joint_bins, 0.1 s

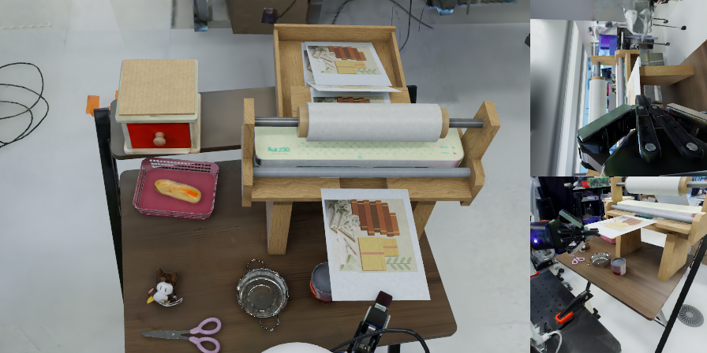R joints 55 19 -31 -164 -125 101 94, 455 -52 240, 86 -51 -5, -6 0 -100, 2. Camera 136 190 1093, 54 -7 -84, -4 -100 6

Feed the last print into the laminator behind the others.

128 128 128 128 128 128 128 0
